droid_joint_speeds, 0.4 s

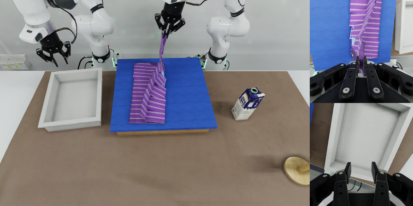R joints -3 -29 -5 -130 -3 100 -30, 390 -469 278, -1 0 -100, 41 -91 0, 42. L joints -11 -20 -33 -105 -19 97 -40, 314 9 374, 2 -20 -98, 1 -98 20, 12. Camera 1051 -45 882, -58 1 -81, 0 100 1

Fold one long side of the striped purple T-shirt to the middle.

[0.00, 0.00, 0.00, 0.00, 0.00, 0.00, 0.00, 0.52, -0.03, -0.27, 0.25, -0.37, -0.12, 0.06, 0.43, 1.00]
